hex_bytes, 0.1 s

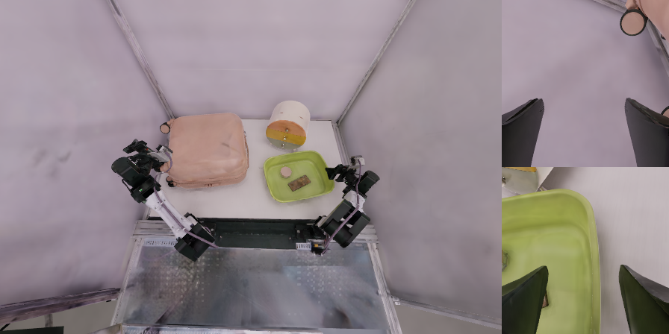R 434 837 460, -25 25 94, 96 22 19, 64. L -441 622 446, -3 11 99, 43 90 -9, 73. Camera 969, 0 87 49, 100 0 0

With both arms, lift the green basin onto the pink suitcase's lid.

8008008008008008004278AA8438127A17DB79B290
